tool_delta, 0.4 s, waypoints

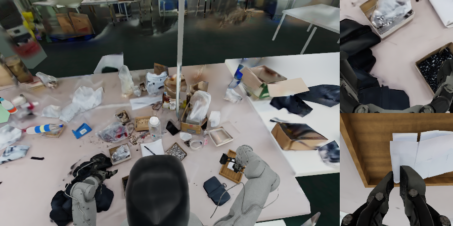R 446 1180 524, 2 100 3, 52 -3 86, 8. L -433 1040 482, 14 61 78, 98 2 -19, 120. Camera 1230, -2 73 68, 100 3 0

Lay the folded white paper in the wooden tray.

R502494513499500500492
